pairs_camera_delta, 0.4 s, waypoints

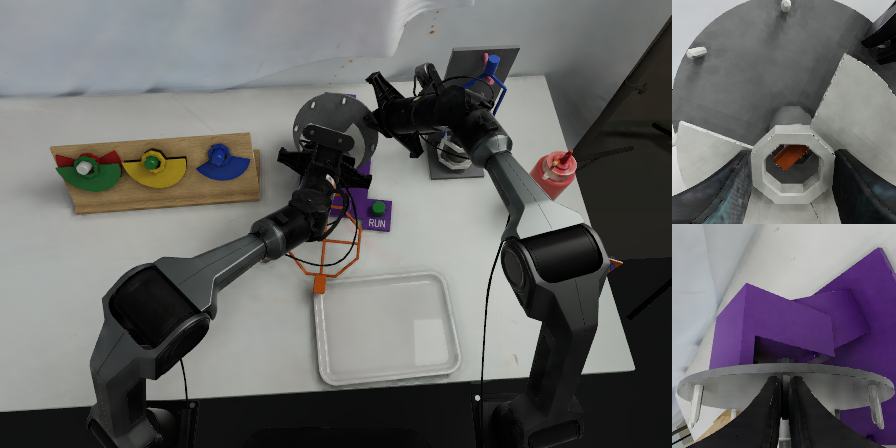R 67 -195 843, -53 -13 84, 53 72 45, 5. L -9 -136 844, 13 -56 82, 96 29 4, 42. Camera 871, -1 -42 -91

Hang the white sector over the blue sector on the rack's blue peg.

R: position x=+3 y=-1 z=+1 rotation rx=-0.2 ry=+0.0 rz=+0.7 grip=-5 | L: position x=-1 y=+3 z=-9 rotation rx=+0.5 ry=+0.2 rz=-0.9 grip=-12
